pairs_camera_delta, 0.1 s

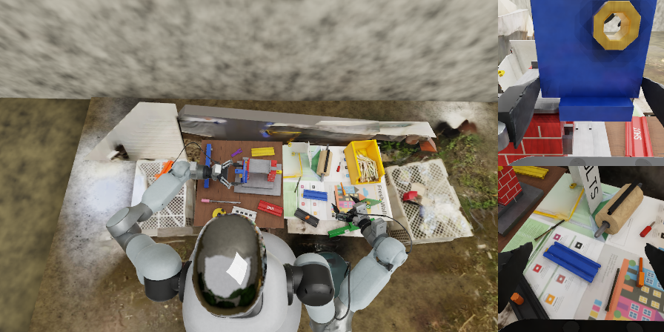R 413 151 1133, -31 -53 79, 93 -35 14, 92. L -22 41 1188, 100 6 -3, -7 95 -30, 82. Camera 1337, 0 -33 -94

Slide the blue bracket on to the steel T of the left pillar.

L: position x=-2 y=-9 z=+4 rotation rx=-0.5 ry=-0.1 rz=+0.3 grip=-13
